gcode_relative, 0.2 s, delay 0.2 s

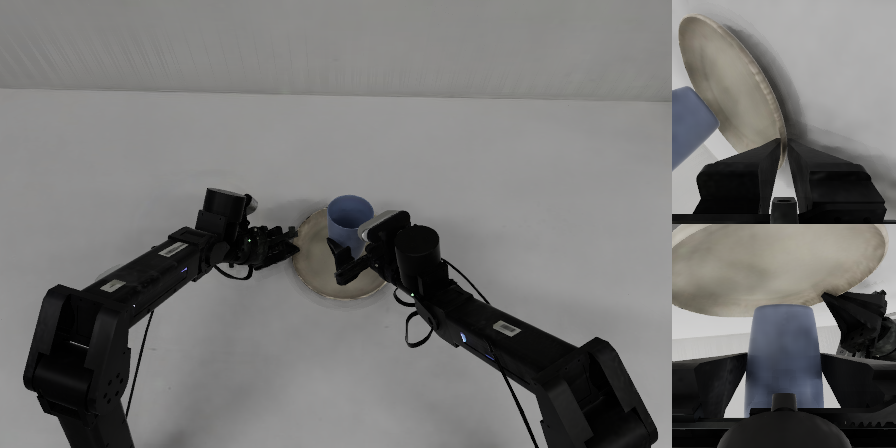R 424 -8 93, 66 64 -39, -62 76 19, 72. L 421 95 22, 32 -63 -71, -2 74 -67, 7. Camera 12 -10 881, 48 3 -88, 4 -100 -1

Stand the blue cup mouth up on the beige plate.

T1 G91 G1 X0.4 Y0.1 Z-12.7 A-0.7 B-0.9 C0.5 S50.0
T2 G91 G1 X-1.0 Y-1.7 Z0.8 A-0.3 B0.0 C-0.4 S0.0
